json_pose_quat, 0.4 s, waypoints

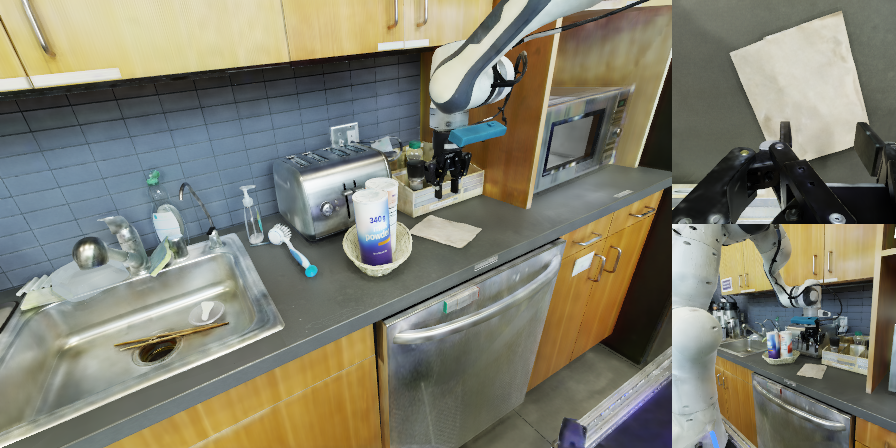R 575 3 119, -1 -1 -100, 4 100 -1, 50. Camera -13 612 450, 81 -38 -44, -47 -88 -10
{"arm": {"position": [0.575, 0.003, 0.119], "rotation": [0.006, -0.020, -1.000, 0.003], "gripper": 0.050}}

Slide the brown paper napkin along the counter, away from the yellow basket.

{"arm": {"position": [0.576, 0.003, -0.001], "rotation": [0.006, -0.013, -1.000, 0.005]}}
